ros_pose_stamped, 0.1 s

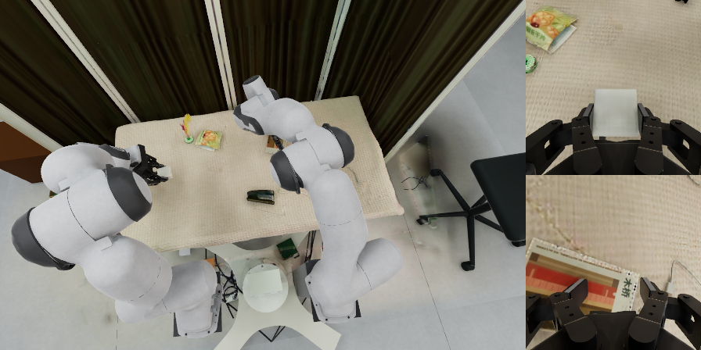R 589 -126 28, -36 -33 -87, -92 -4 39, 62. L 450 371 107, 12 -52 -85, -98 -22 0, 45. Camera -22 -8 1104, 39 -2 -92, -9 -100 -1
right_pose: {position: {x: 0.5889, y: -0.1259, z: 0.0279}, orientation: {x: 0.720, y: -0.648, z: -0.023, w: 0.250}}
right_gripper: {position: 0.0619}
left_pose: {position: {x: 0.4505, y: 0.3709, z: 0.1072}, orientation: {x: 0.751, y: -0.600, z: 0.217, w: 0.171}}
left_gripper: {position: 0.0452}

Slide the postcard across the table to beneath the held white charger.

right_pose: {position: {x: 0.5740, y: -0.0933, z: 0.0260}, orientation: {x: 0.718, y: -0.649, z: -0.026, w: 0.249}}
right_gripper: {position: 0.0618}
left_pose: {position: {x: 0.4455, y: 0.4052, z: 0.1079}, orientation: {x: 0.760, y: -0.589, z: 0.215, w: 0.171}}
left_gripper: {position: 0.0053}
